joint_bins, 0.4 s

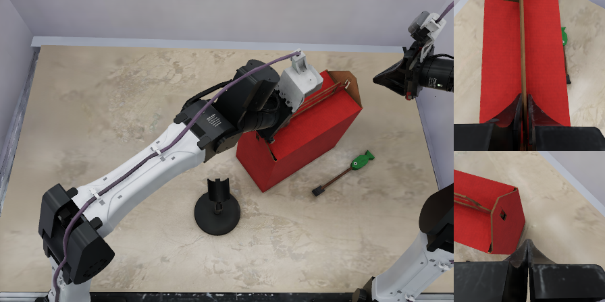R joints -22 115 116 -63 -61 -56, 473 -340 247, 53 73 -44, 80 -60 -2, 0. L joints -47 116 111 -27 9 5, 373 -130 231, 44 -73 -52, -85 -52 1, 5. Camera 13 10 862, 41 -3 -91, 0 -100 3

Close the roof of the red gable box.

128 128 128 128 128 128 0 128 128 128 127 128 128 0
